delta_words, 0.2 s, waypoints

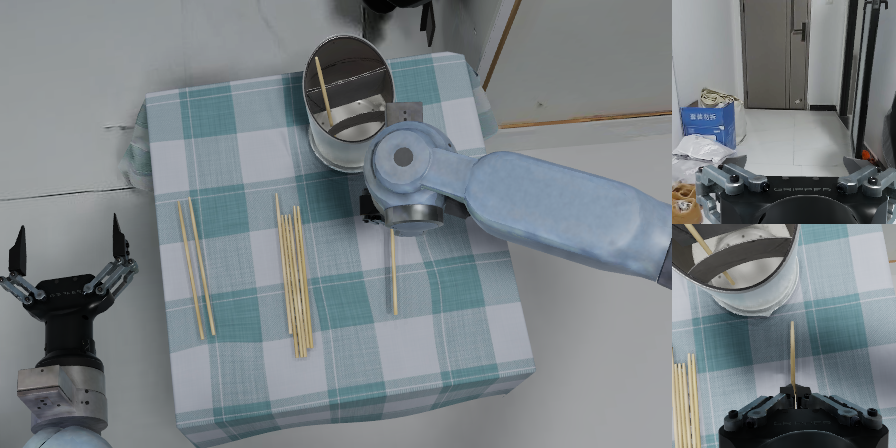R 75 1082 364, 0 99 14, 100 0 2, 3. L -305 930 315, -15 17 97, 99 0 15, 103. Camera 1129, 0 95 32, 100 0 0

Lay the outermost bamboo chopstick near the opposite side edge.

R right 34 down 2 away 10 tipaway 0 close 3 L right 0 open 1
